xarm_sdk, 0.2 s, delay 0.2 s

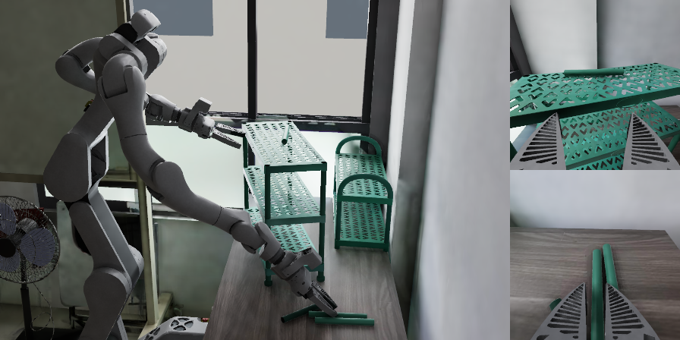R 631 -225 30, 70 0 -71, 1 -100 1, 32. L 287 263 420, 93 0 -36, -1 -100 -3, 118. Camera 538 -1770 1049, -9 94 -34, 100 10 0
right.set_servo_cartesian([630.5, -225.0, 30.4, 179.5, -44.6, 0.6])
right.set_gripper_position(227)
left.set_servo_cartesian([287.0, 262.5, 420.5, -176.0, -68.9, -4.2])
left.set_gripper_position(839)

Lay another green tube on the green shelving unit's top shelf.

right.set_servo_cartesian([646.0, -223.6, 23.4, 179.5, -44.8, 0.8])
right.set_gripper_position(209)
